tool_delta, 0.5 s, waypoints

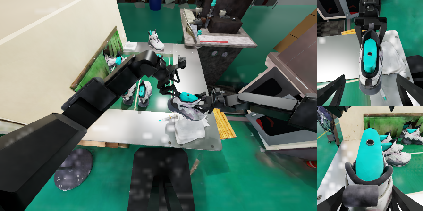R 190 416 259, -96 20 18, 19 0 98, 53. L 87 317 277, 73 67 -13, -18 0 -98, 79. Base. Camera 616, 0 87 49, 100 0 0

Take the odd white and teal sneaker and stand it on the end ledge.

R500500500500500500470 L500500500500500500501 B498502472
